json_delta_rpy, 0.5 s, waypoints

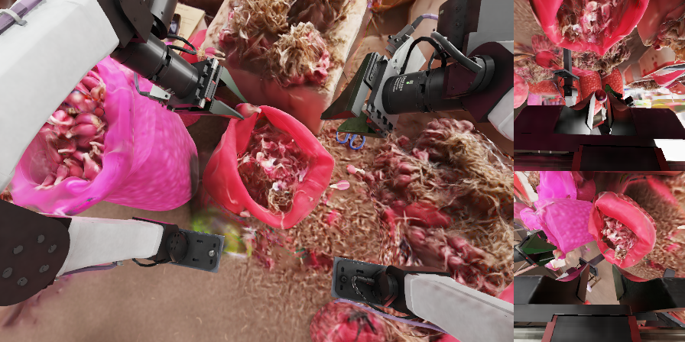R 286 -74 470, 26 65 -71, -6 -72 -69, 48. L 270 109 496, 4 -50 -87, 99 -12 11, 24. Camera 59 4 871, 26 13 -96, 17 -98 -8

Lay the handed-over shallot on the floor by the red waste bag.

{"right": {"position": {"x": -21.6, "y": 67.3, "z": 25.0}, "rotation": {"roll": 8.6, "pitch": -2.4, "yaw": 1.8}}, "left": {"position": {"x": 2.2, "y": -60.5, "z": -26.0}, "rotation": {"roll": -18.7, "pitch": -1.1, "yaw": -6.7}, "grip": 0.16}}
